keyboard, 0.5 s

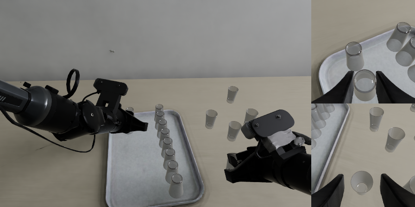R 181 375 285, -24 65 72, 95 0 32, 44. L -87 395 426, 25 65 71, 94 0 -33, 25. Camera 462, -1 63 78, 100 2 0

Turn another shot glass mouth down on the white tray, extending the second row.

L> f1 x4
